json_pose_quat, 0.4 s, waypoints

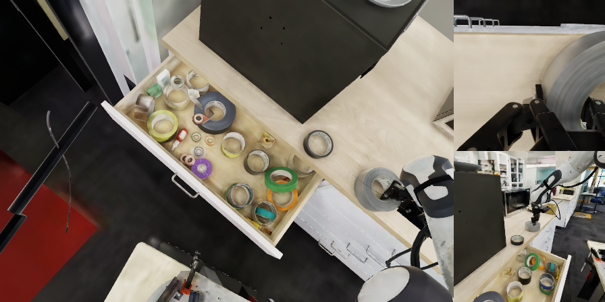R 600 -308 20, 0 0 -100, 21 98 0, 36. Camera 252 233 811, 29 -1 -96, 45 -88 15
{"arm": {"position": [0.600, -0.308, 0.020], "rotation": [0.001, 0.105, 0.994, 0.001], "gripper": 0.036}}

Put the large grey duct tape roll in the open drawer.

{"arm": {"position": [0.584, -0.245, 0.079], "gripper": 0.000}}
